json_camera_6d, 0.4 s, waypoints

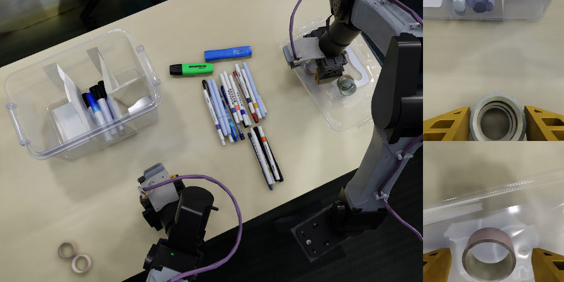R 251 -186 881, -15 28 95, -26 -94 24, 61. L -112 98 779, -39 -49 78, 86 -49 13, 38. Camera 830, 0 -24 -97
{"right": {"position": [0.251, -0.186, 0.881], "rotation": [-0.955, 0.207, -0.212, -0.256, -0.937, 0.238], "gripper": 0.061}, "left": {"position": [-0.112, 0.098, 0.779], "rotation": [-0.315, -0.722, -0.616, 0.864, -0.487, 0.129], "gripper": 0.038}}

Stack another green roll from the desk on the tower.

{"right": {"position": [0.251, -0.186, 0.881], "rotation": [-0.955, 0.208, -0.212, -0.256, -0.937, 0.238], "gripper": 0.018}, "left": {"position": [-0.112, 0.099, 0.779], "rotation": [-0.315, -0.722, -0.616, 0.864, -0.487, 0.129], "gripper": 0.063}}
